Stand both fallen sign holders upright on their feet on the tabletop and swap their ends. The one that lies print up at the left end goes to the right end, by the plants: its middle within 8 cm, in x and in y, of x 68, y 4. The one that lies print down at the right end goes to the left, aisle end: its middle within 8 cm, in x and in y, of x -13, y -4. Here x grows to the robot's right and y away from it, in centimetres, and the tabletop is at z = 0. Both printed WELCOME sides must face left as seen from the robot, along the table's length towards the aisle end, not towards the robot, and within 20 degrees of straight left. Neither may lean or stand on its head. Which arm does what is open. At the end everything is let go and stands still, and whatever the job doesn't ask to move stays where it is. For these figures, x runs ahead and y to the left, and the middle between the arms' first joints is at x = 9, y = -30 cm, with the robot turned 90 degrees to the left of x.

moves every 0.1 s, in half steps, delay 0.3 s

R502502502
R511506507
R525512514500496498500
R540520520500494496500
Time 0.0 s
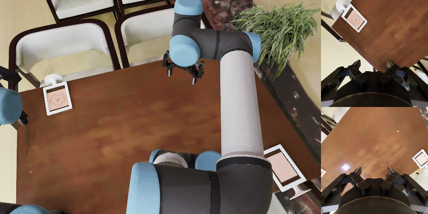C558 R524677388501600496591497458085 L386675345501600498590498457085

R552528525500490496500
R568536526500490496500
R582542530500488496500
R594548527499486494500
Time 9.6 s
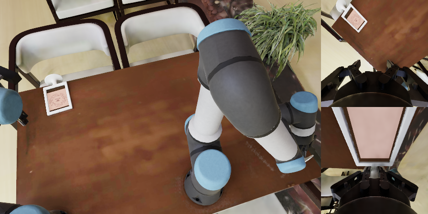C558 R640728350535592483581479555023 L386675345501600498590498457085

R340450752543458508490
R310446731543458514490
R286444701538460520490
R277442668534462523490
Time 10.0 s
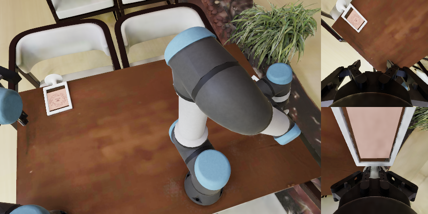C558 R622721391535593513568466564023 L386675345501600498590498457085

R279444632528464525490
R294450597522468522490
R323458568516472520490
R363466543511480515490
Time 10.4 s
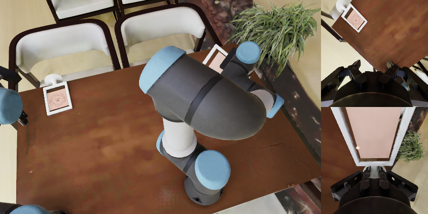C558 R583711424516590540557459571023 L386675345501600498590498457085

R414478522507488511490
R459490508504494504490
R490498501
hold
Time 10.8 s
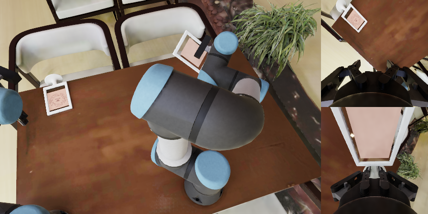C558 R557705433501588548551458575023 L386675345501600498590498457085

hold
hold
hold
R487504505500498502490
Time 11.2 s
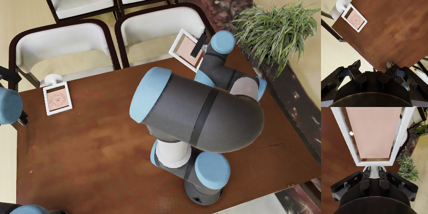C558 R555704433500587549550458576023 L386675345501600498590498457085

R455512514501494506490
R405522527505486513490
R352532534508478519490
R302542530510472527490
R258552512507466533490
R220558482505460537490
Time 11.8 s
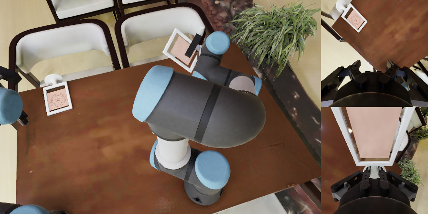C558 R542707437491586551547459578023 L386675345501600498590498457085

R196562443500454540490
R298542449500468526490
R295542417495466528490
R276544377491462529490
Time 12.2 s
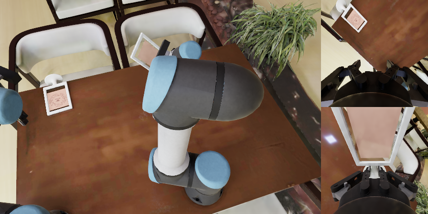C558 R494716436461578549536464586023 L386675345501600498590498457085

R302542385489466527490
R318538358488464525490
R320540318483460527490
R339536334486464523490
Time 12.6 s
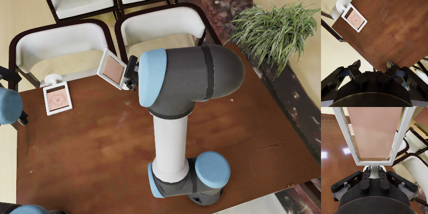C558 R455723417438570534521473594023 L386675345501600498590498457085

R368534323482466520490
R384530302482462520490
R398530320482466516490
R428524329483470514490
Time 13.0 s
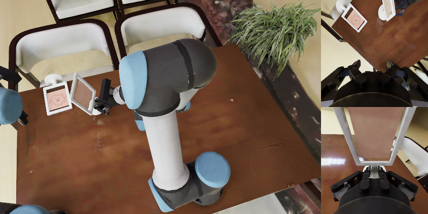C558 R427729386422562511502484599023 L386675345501600498590498457085

R444522328481470510490
R438526285479464514490
R465518336483472508490
R483514398489484505490
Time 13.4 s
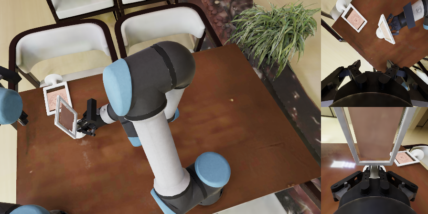C558 R413733357417555490484493598023 L386675345501600498590498457085

R496508453494492501490
R499504486
R502504496
R500504498
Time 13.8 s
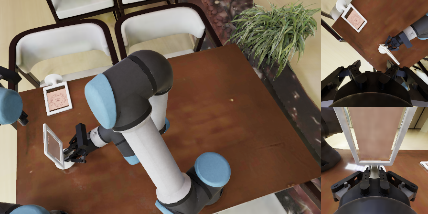C558 R408735335417550476471499596023 L386675345501600498590498457085

hold
hold
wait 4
R500504500
R500506500
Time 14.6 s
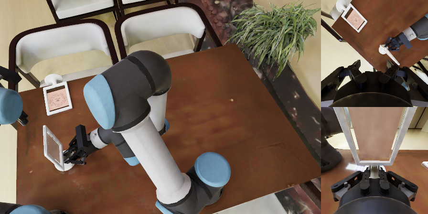C558 R408736335417550475471500596023 L386675345501600498590498457085

R500510500
R500506500
R500506500
R500504500
R500506500500500498490
R498506502
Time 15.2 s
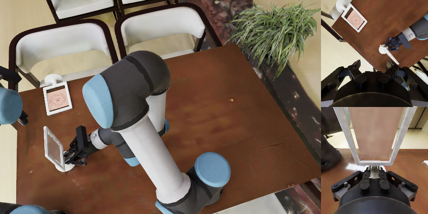C558 R408737335417550475471500596023 L386675345501600498590498457085

R498504502
hold
R500502500
R500504500
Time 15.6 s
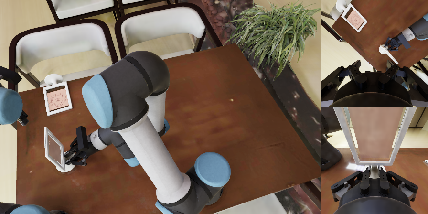C558 R408738335417551475471501596023 L386675345501600498590498457085

R500506500
R500504502
R500504502
R498504502
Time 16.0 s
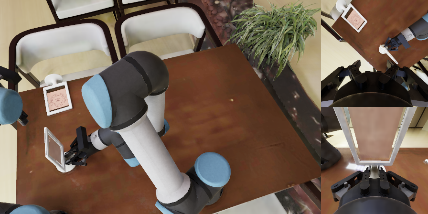C558 R408739334417551475471501596023 L386675345501600498590498457085

R498504502
R498504502
R500504502
hold
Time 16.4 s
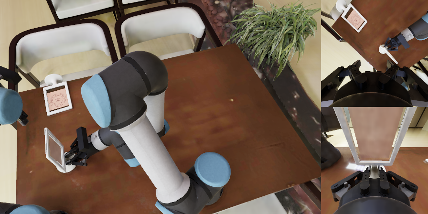C558 R408740334417551475471501596023 L386675345501600498590498457085

hold
hold
hold
R500500502502500500522
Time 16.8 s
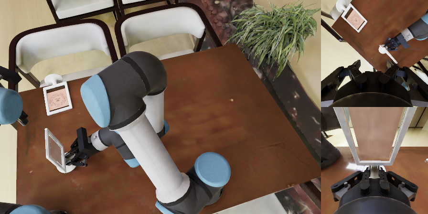C558 R408740334417551475471501596023 L386675345501600498590498457085

R500502502502500500522
R502506502500500500537
R502506500500500500528
R506506501500500500516
R510502503
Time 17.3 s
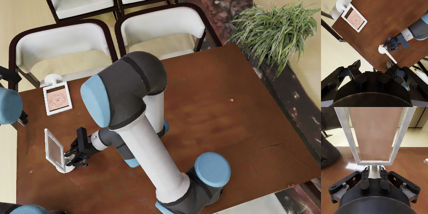C558 R408741335417551475471500596044 L386675345501600498590498457085

R518502504
R522500506
R520500504
R516496503500500500525
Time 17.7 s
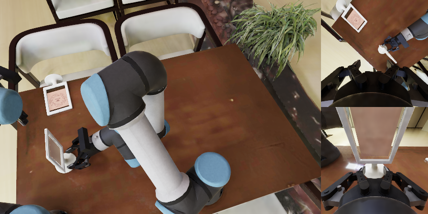C558 R410741335417551475471500596060 L386675345501600498590498457085

R514492503500500500525
R514490503500500500522
R514490503500500500510
R510494501
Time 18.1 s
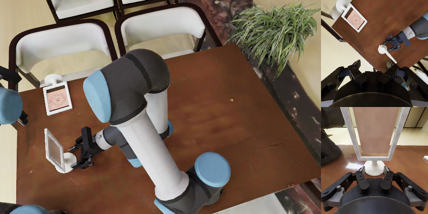C558 R413741336417551475471500596075 L386675345501600498590498457085

R512488503
R514482503
R514474503
R512472501
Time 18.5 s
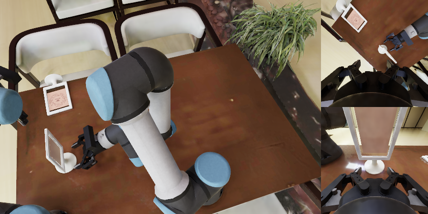C558 R415740337417551475471500596085 L386675345501600498590498457085

R506480501
R504488500
hold
hold
